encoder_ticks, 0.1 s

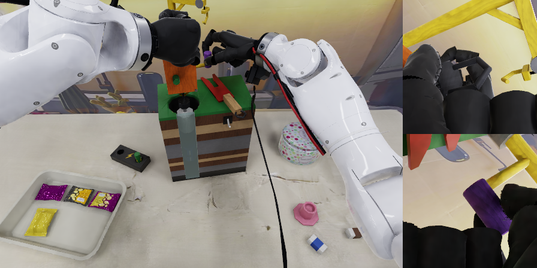R joints -40 -76 67 -61 -20 -13 32, 656 -17 350, -5 93 -37, -100 -6 -1, 18, tips -26 -129 205, -16 -146 200, -30 -119 117, -5 -123 123, 0 -119 94. L joints 10 -45 -22 -110 101 -43 -8, 561 41 440, 85 14 -50, 16 -99 0, 26, tips -6 123 219, 0 151 207, -11 112 130, -3 124 111, 16 121 105. Camera 71 -10 673, 69 2 -72, -2 -100 -4
1592,1183,2806,1349,1825,1900,2417,18,-26,-129,205,-16,-146,200,-30,-119,117,-5,-123,123,0,-119,94,2167,1540,1796,794,3192,1562,1953,26,-6,123,219,0,151,207,-11,112,130,-3,124,111,16,121,105

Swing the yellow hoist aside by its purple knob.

1675,1145,2795,1507,1827,1821,2417,12,-28,-130,205,-16,-147,200,-30,-119,117,-5,-123,123,0,-119,94,2165,1541,1795,793,3193,1563,1952,0,-6,123,219,0,152,207,-11,112,130,-3,124,111,16,121,105
